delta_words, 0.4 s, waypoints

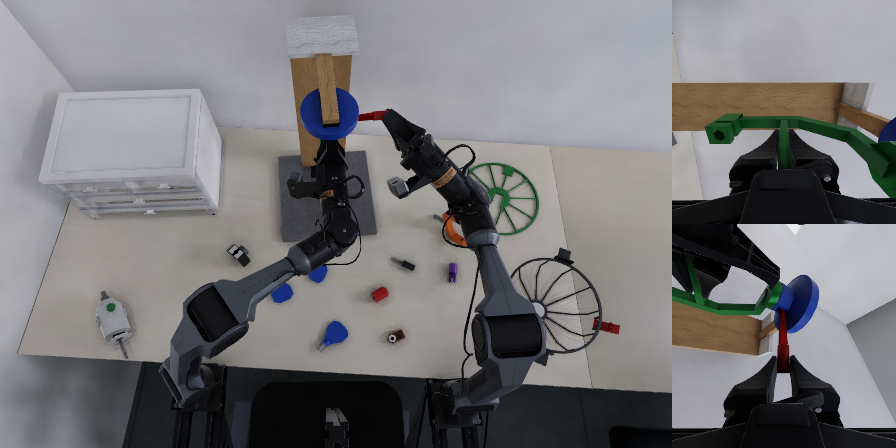R 107 614 450, -72 -44 53, 6 -81 -59, 16. L -3 724 486, -10 -1 99, 0 -100 -1, 10. Camera 1088, 2 93 37, 100 -2 0

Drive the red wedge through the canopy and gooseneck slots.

R right 21 down 5 away 2 tipnear 3 close 16 L right 0 tipaway 0 close 10
